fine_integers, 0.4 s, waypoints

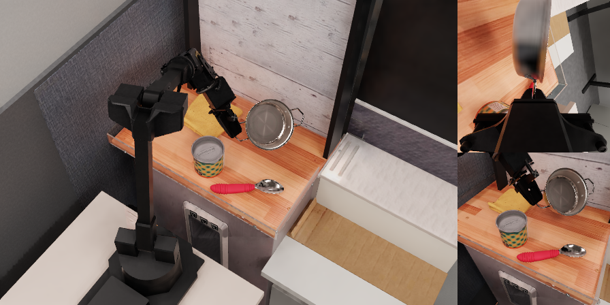R 292 16 100, -12 -69 -71, -35 -65 68, 3. Camera -287 -350 980, 49 32 -81, 54 -84 0
29169,1553,9977,23184,-4783,327,302

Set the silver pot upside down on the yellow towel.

29062,2171,10424,23291,-4824,652,0
